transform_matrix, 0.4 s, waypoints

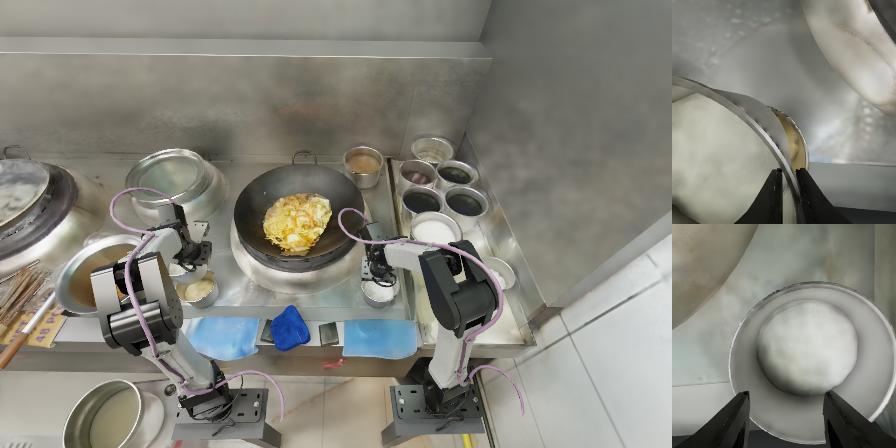R 349 -149 88, 28 -2 -96, -12 -99 -1, 38. L 379 388 156, 38 9 -92, 0 -99 -10, 6. Camera -128 -9 917, 64 -2 -77, -2 -100 1
right matrix: 0.952 -0.119 0.283 0.349 -0.118 -0.993 -0.023 -0.149 0.284 -0.011 -0.959 0.088; gripper: 0.038
left matrix: 0.923 0.004 0.385 0.379 -0.035 -0.995 0.095 0.388 0.383 -0.101 -0.918 0.156; gripper: 0.006

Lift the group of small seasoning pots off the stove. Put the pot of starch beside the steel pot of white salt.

right matrix: 0.962 -0.087 0.258 0.350 -0.063 -0.993 -0.102 -0.121 0.265 0.082 -0.961 0.093
left matrix: 0.925 0.004 0.380 0.378 -0.034 -0.995 0.093 0.387 0.378 -0.099 -0.920 0.155; gripper: 0.000
